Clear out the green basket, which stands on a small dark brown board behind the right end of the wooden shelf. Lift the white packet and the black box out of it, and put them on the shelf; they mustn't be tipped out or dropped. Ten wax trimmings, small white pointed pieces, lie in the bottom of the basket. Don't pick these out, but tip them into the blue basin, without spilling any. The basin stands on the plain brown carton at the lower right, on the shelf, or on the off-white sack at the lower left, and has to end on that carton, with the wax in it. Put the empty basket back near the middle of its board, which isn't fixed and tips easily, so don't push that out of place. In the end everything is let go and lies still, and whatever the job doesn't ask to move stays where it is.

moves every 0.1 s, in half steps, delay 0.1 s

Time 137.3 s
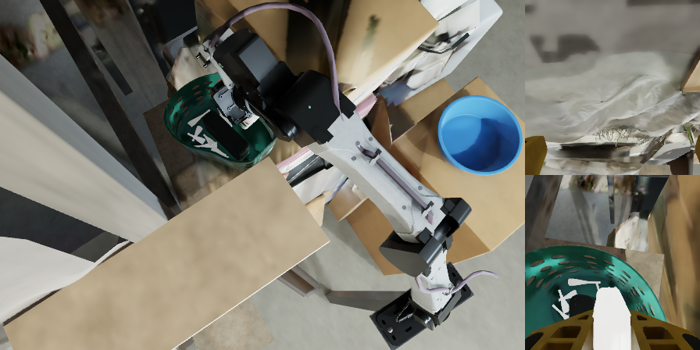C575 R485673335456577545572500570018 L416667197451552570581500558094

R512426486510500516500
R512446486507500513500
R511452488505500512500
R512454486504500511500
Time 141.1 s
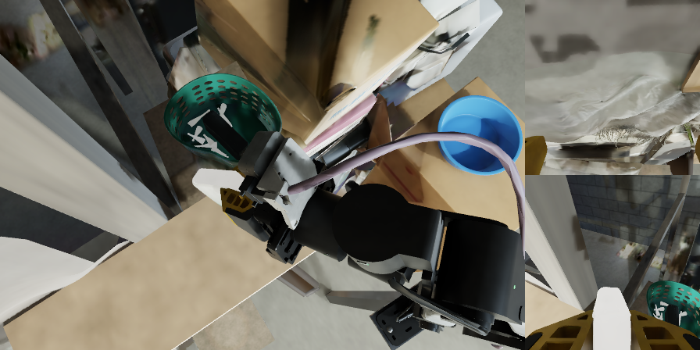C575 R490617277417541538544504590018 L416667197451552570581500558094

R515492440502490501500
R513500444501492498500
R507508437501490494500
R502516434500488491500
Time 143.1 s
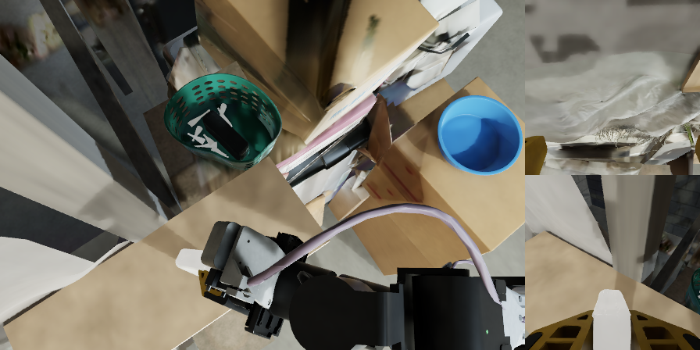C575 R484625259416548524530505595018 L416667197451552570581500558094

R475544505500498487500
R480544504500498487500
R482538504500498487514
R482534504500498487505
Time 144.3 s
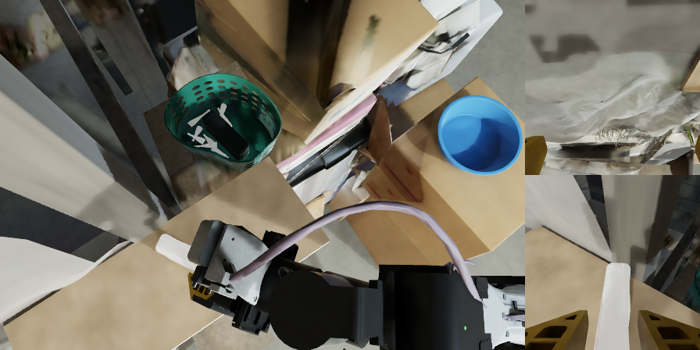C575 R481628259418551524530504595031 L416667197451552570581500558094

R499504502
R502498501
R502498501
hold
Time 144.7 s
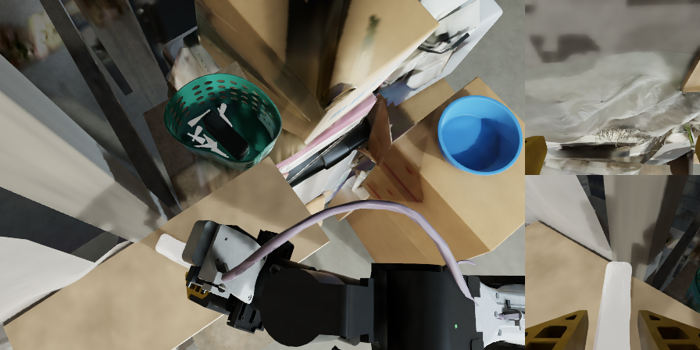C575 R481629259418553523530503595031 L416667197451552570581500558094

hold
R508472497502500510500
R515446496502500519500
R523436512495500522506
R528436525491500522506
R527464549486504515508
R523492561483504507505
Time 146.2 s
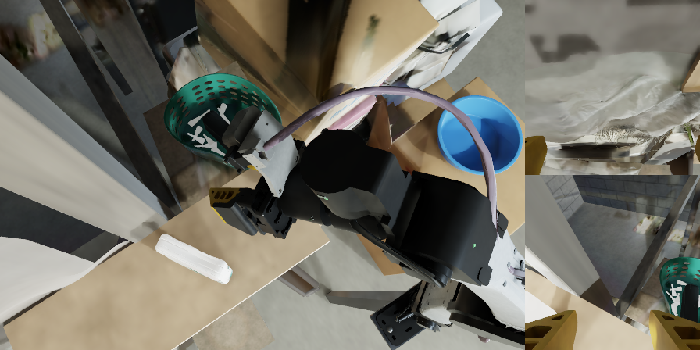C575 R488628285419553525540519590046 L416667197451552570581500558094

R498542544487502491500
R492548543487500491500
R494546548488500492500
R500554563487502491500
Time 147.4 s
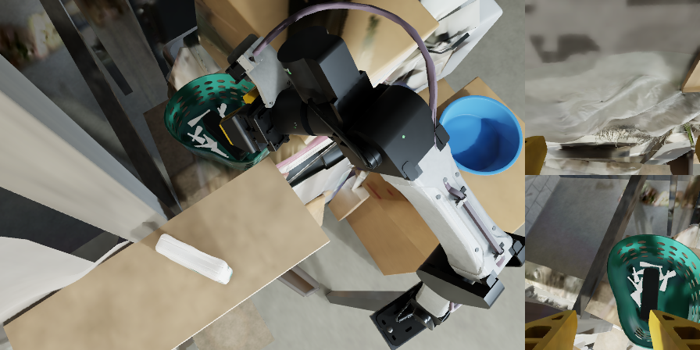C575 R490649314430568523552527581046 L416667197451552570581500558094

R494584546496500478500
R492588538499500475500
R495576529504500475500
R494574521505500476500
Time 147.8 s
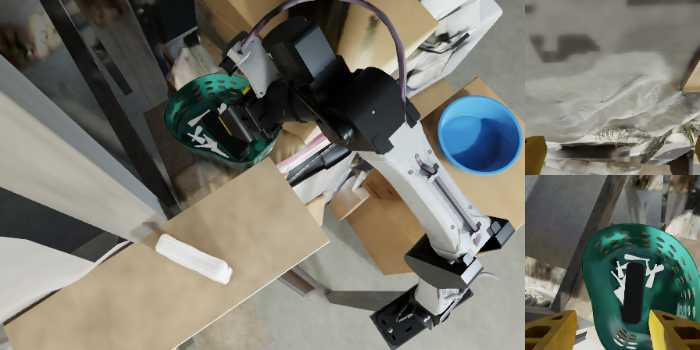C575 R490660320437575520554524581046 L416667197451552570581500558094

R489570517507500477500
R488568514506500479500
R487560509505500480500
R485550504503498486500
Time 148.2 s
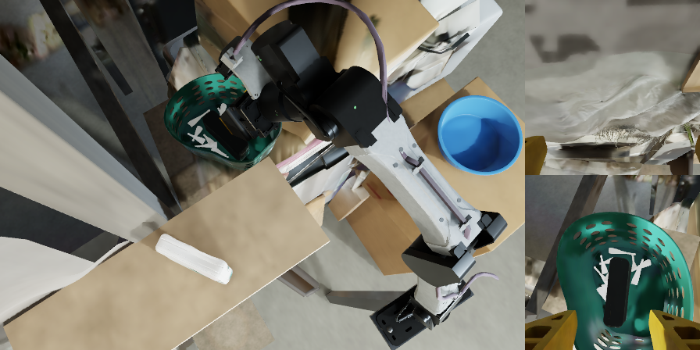C575 R490668323443579523556517581046 L416667197451552570581500558094

R486544502504498488500
R484542501503498490500
R485540499501500489500
R483536498502500492500
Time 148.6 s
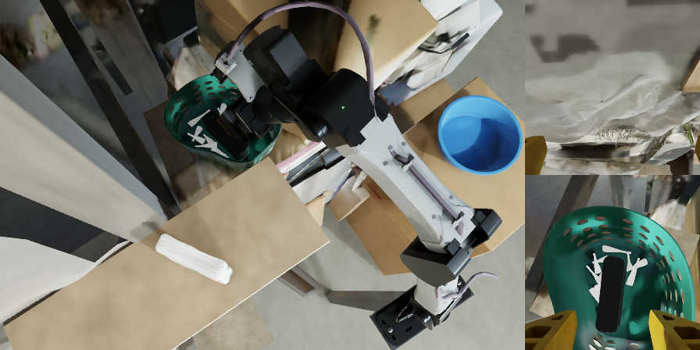C575 R489671324446581524556514581046 L416667197451552570581500558094

R483538498502500492500
R485542499500498491500
R488534496499498493500
R488528496499498493500
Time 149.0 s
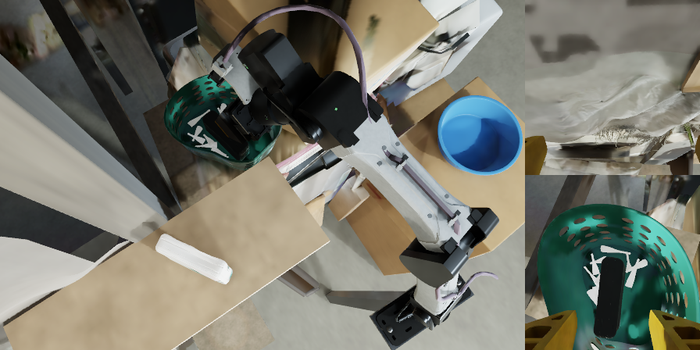C575 R488674324447581525556512582046 L416667197451552570581500558094

R489528495499500493500
R489526495499500493500
R489526495498500495500
R489524495
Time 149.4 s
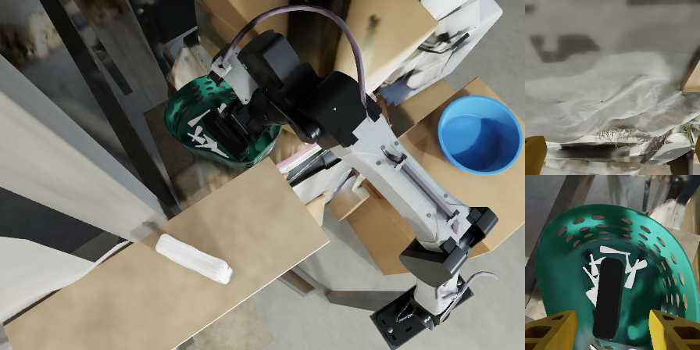C575 R488674324447581525556512582046 L416667197451552570581500558094

R491522495
R496514498
R497506501
hold
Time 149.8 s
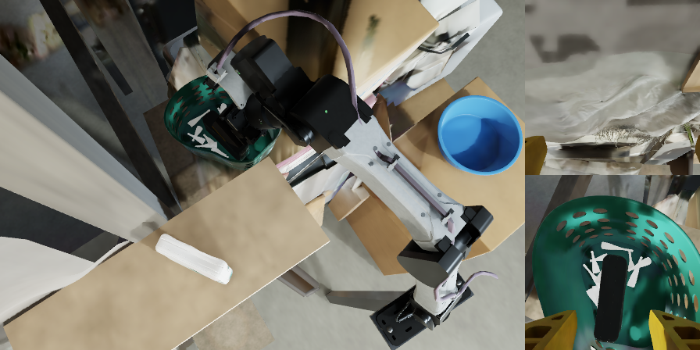C575 R487677324449583524556511582046 L416667197451552570581500558094

hold
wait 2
R487524504496500496500
R472552511492500489500
R471550512492500489500
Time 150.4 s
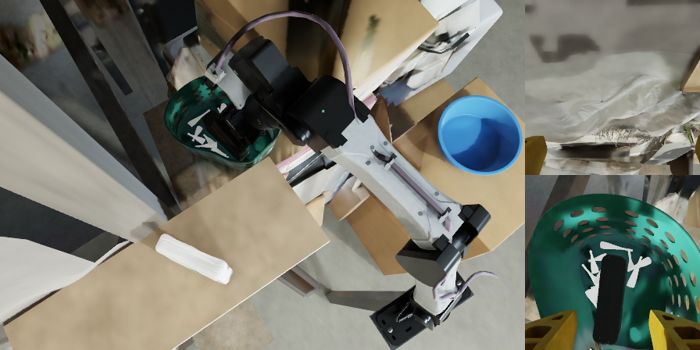C575 R485680324450584523556511582046 L416667197451552570581500558094

R474548512493502492500
R477532515497502496500
R483508512
R479510514
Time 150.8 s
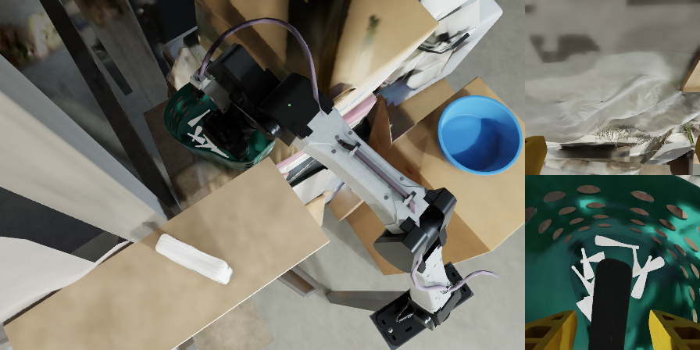C575 R481692326457588518557512581046 L416667197451552570581500558094

R479510514
R480512512501500503500
R485522508
R486524506
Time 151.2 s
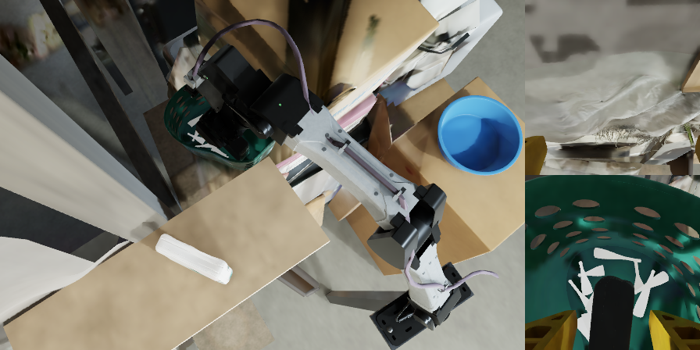C575 R478695328456588519557511581046 L416667197451552570581500558094

R487512507500500500500
R488502505
R491500504
R490500506
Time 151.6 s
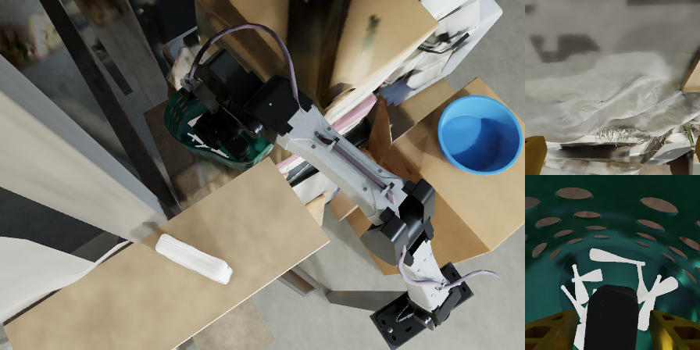C575 R477700328458589517557512581046 L416667197451552570581500558094

R489498508
R489502508502500501500
R493502505
R496498504
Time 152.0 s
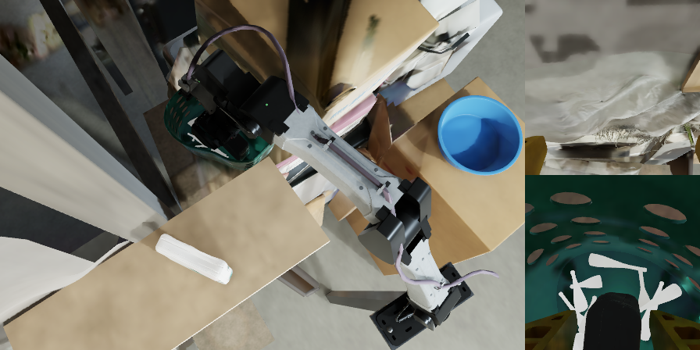C575 R475701329457589517557512581046 L416667197451552570581500558094

R498486504
R498480504
R498480504
R499484502
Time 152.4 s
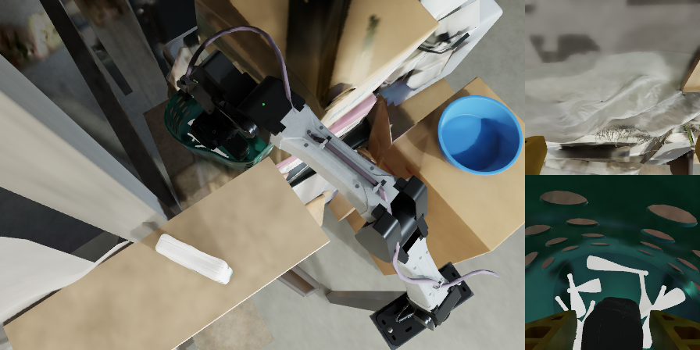C575 R475702329458589517557511581046 L416667197451552570581500558094

R500490500
R500494500
hold
hold
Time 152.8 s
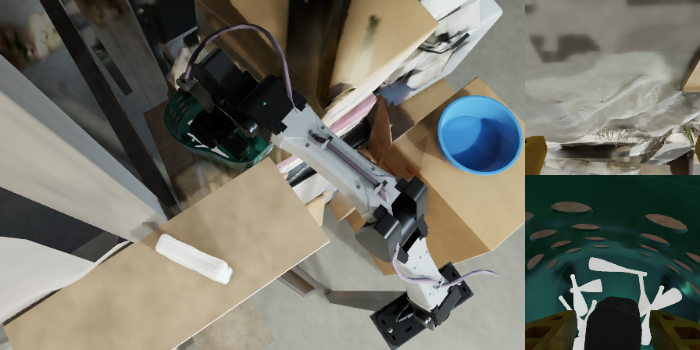C575 R475701329457589518557511581046 L416667197451552570581500558094

hold
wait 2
R500502500501502498494
R500502500501504498494
R500500500504506497492
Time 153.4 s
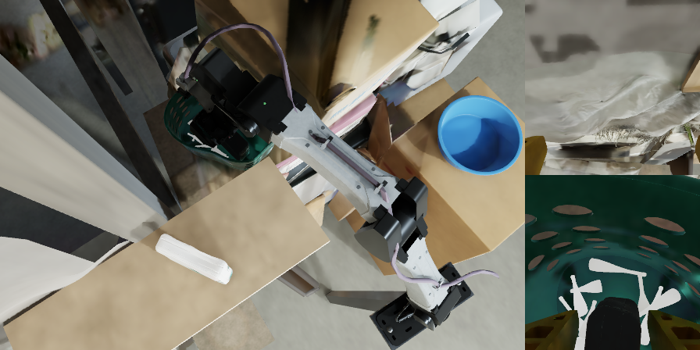C575 R475700330458589518557511581043 L416667197451552570581500558094

R500500500504506497495
hold
hold
R502498501500502500494
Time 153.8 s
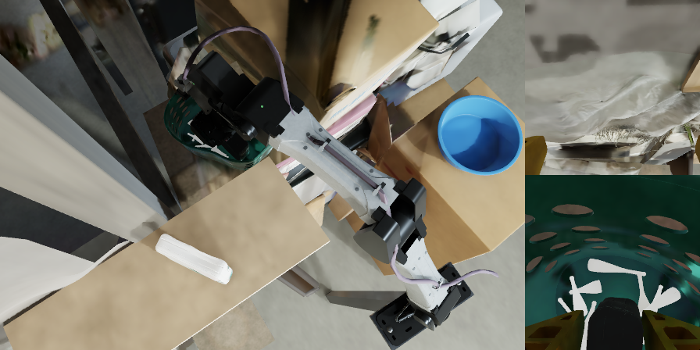C575 R474700330459589520559509580037 L416667197451552570581500558094

R502498501500500500494
R500498500500500500488
R500498500499500502488
R500500500499500502488
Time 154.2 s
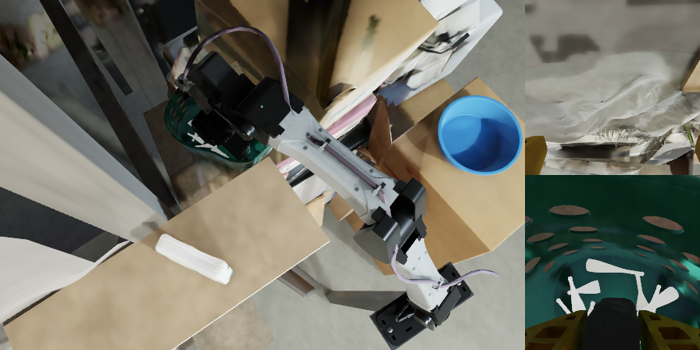C575 R475700330460589521560508580031 L416667197451552570581500558094

R499500497499500502494
R501500498500500500494
R497472505510506503494
R494444512521514506504
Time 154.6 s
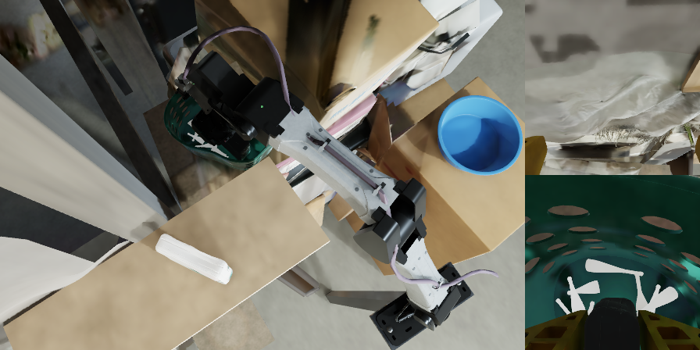C575 R475700330460589521560508580031 L416667197451552570581500558094

R492404516530516515500
R491366518537514525500
R503330513537510534500
R510342507529508531500
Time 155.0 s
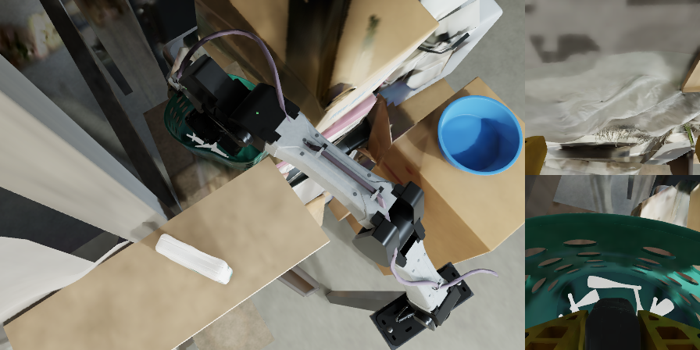C575 R472698331459586529563503578030 L416667197451552570581500558094

R513326496530504533500
R513338496529504532500
R512346495529502532500
R513376493523502525500
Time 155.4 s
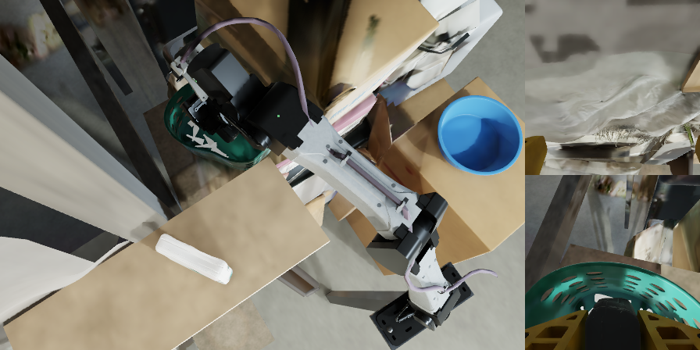C575 R472681333450577540565502576030 L416667197451552570581500558094

R513404491516502517500
R513428493512502511500
R510440494511502510500
R510446494509502509500
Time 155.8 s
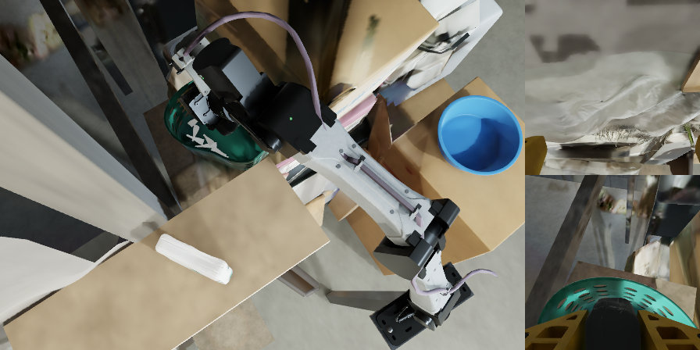C575 R472672333445570544565503576030 L416667197451552570581500558094

R511448492509502509500
R510450494509502509500
R510454494507502508500
R505470498504502504500
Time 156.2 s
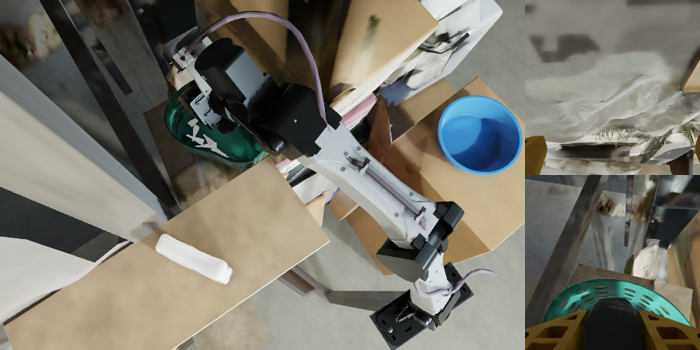C575 R473668332444568546565502576030 L416667197451552570581500558094

R502490501
R499508502
R497514501
R497514501
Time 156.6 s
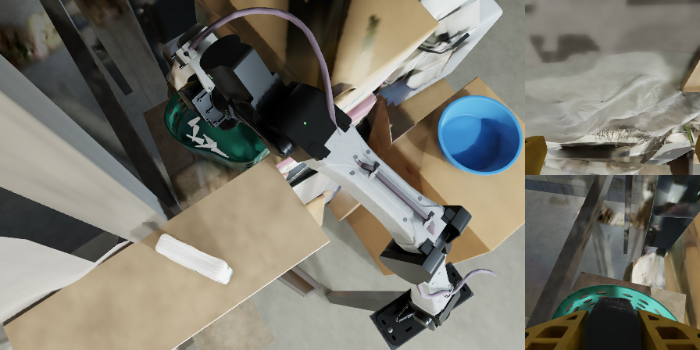C575 R474663332442565549565502576030 L416667197451552570581500558094

R497514501
R497512501
R496512503
R496512503
R496512503
R496510503
R512466490509494505500
R525422477518488509500
R544388457526484511500
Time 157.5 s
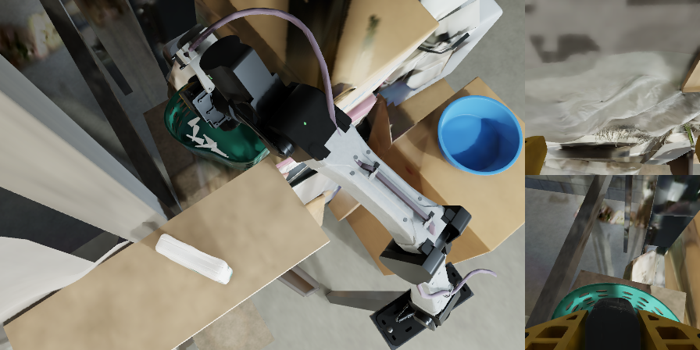C575 R474663332442566548565501576030 L416667197451552570581500558094

R562356439529480513500
R573348427532478512500
R575360419531478509500
R569380412529476505500
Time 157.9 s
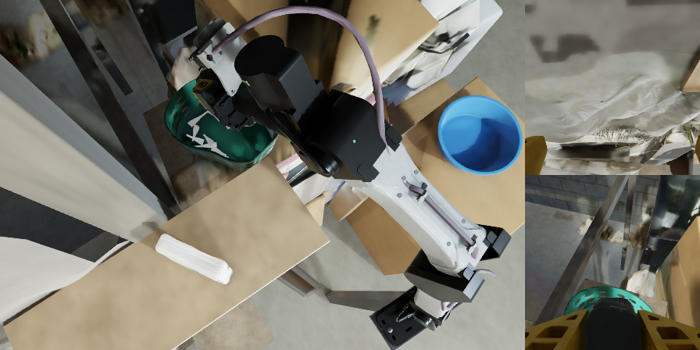C575 R481647326437557553562496579030 L416667197451552570581500558094

R566396405525476504500
R551418407519478503500
R542430412513480505500
R539436414511482505500
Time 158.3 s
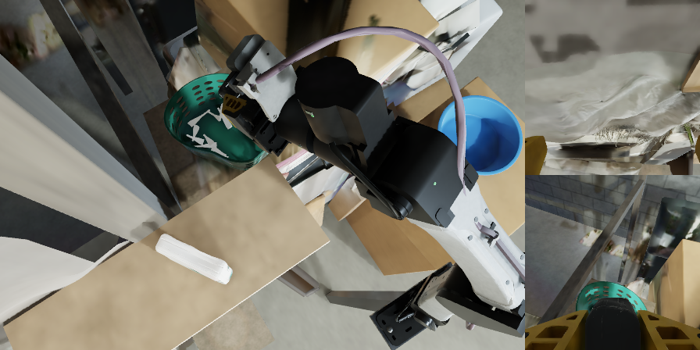C575 R491630313431549553555488583030 L416667197451552570581500558094

R529452438508488506500
R526458435503488508500
R526466426496488507500
R527468411494488508500
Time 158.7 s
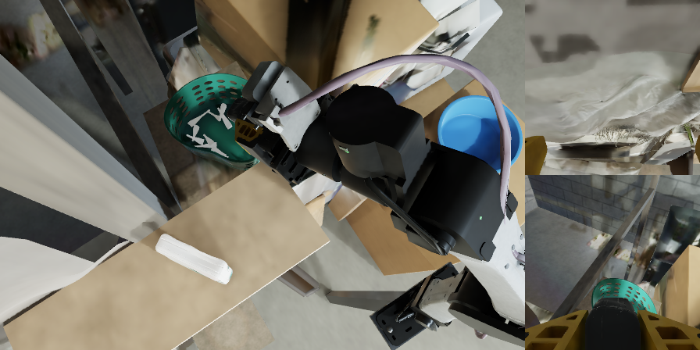C575 R495624301427548549549487586030 L416667197451552570581500558094

R524466431496492512500
R524472431492494512500
R521486428486496506500
R515496418482494504500
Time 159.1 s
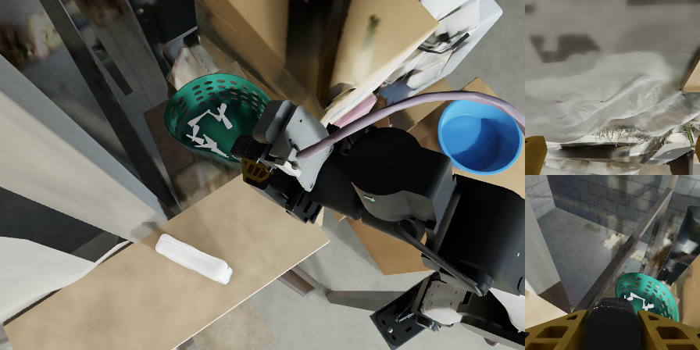C575 R497621288423548541543492590030 L416667197451552570581500558094

R509502428482496504500
R510512440479498501500
R513522466484502496500
R509528487488504494500
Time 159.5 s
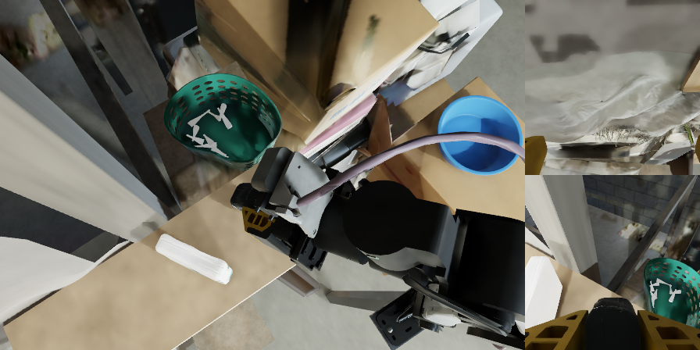C575 R497623276421552533538499592030 L416667197451552570581500558094

R504532502491504491500
R495538506494502490500
R487540509494502490500
R480538512496500491500
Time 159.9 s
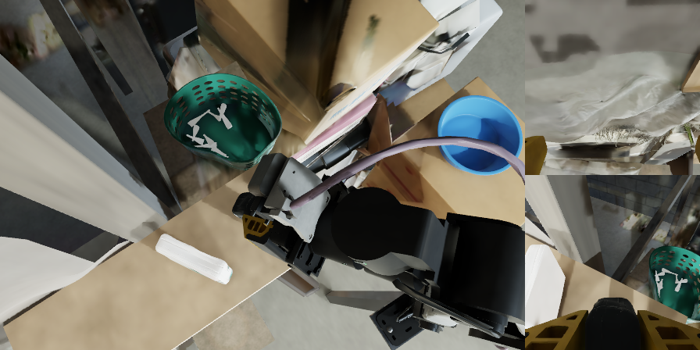C575 R497627275424557531539503592030 L416667197451552570581500558094

R486530511496500494500
R481536511495500493500
R479542510496500491500
R478544512494500490500
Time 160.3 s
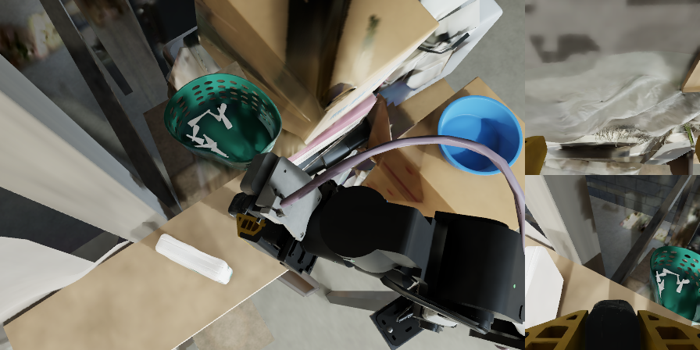C575 R495628275424557531539503592030 L416667197451552570581500558094

R481544511495500488500
R481546511495498488500
R478550512495498488500
R478550512493498487500
